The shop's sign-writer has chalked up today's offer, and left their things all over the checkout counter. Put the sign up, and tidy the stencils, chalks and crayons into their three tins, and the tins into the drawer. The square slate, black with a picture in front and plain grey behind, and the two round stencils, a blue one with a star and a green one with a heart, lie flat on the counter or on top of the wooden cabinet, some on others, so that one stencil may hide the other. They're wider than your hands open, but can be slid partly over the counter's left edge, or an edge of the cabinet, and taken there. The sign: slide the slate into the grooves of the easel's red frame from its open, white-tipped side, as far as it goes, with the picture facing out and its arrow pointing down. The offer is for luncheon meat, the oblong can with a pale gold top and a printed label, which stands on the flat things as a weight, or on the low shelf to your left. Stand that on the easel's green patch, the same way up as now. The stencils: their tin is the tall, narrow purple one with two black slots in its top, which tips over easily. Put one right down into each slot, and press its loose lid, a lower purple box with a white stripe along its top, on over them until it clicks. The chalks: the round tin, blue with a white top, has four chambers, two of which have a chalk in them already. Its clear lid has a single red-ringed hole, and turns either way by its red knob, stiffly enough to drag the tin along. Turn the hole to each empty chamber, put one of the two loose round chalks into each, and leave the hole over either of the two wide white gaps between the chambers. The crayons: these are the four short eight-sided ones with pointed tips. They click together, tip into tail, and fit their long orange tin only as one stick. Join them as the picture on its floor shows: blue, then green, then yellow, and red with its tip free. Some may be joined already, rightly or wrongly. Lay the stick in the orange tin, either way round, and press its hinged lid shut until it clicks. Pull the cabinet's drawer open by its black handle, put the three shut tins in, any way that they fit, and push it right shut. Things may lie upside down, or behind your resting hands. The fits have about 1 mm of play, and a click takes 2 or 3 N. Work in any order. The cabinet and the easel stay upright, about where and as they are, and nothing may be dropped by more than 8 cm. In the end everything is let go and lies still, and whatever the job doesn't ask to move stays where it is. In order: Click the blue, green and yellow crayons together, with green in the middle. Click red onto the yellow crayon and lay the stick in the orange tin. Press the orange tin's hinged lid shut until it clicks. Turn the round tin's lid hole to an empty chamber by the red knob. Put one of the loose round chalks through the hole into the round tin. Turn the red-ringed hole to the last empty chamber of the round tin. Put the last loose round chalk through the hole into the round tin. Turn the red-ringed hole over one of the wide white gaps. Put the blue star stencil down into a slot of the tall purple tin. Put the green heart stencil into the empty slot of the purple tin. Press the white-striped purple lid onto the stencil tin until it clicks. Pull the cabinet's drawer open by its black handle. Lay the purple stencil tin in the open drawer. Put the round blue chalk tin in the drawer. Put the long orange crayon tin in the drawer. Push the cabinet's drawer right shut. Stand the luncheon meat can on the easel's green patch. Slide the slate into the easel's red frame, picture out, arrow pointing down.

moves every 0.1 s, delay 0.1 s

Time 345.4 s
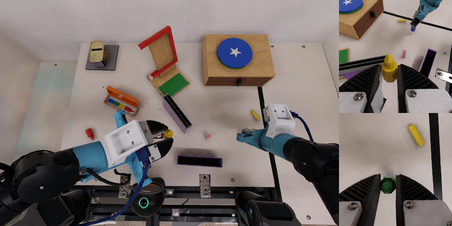C573 R570629276501593536600501495019 L501593266573558535543501410020

R499509517
R499512508
R499514502
R500516499
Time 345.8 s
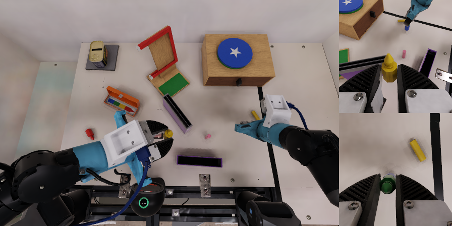C573 R569630281501593537600501495019 L501593266573558535543501410020

R499514495
R499511494497500500490
R499509494497500500490
R500508494497500501490
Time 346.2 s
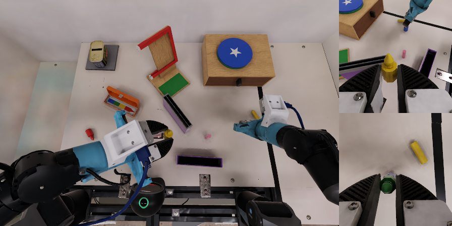C573 R569632282501593538600501495019 L501593266573558535543501410020

R500508494497500501490
R499508494497500501490
R499507495
R499504497
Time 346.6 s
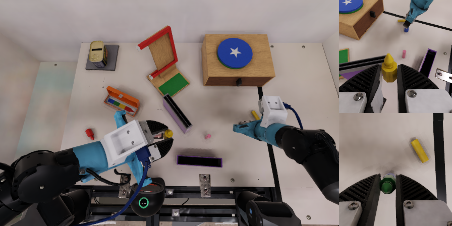C573 R569633281501593536600500496019 L501593266573558535543501410020

R499502499
hold
R500500499500500500525
R500500499500500500525
